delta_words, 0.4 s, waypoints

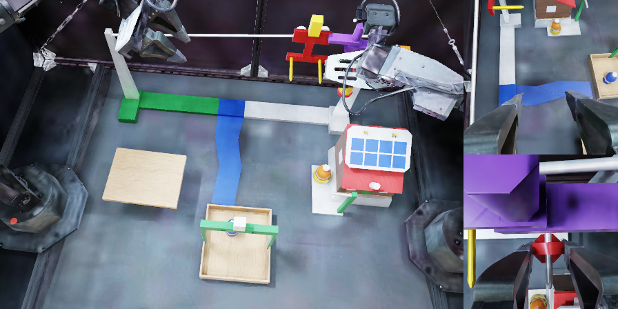R 262 610 487, 5 82 57, 100 0 -9, 25. L -78 511 466, 76 65 -8, -9 -2 -100, 40. Camera 838, 2 90 44, 100 -2 0

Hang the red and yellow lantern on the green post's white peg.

R left 1 up 3 near 18 close 6 L open 1
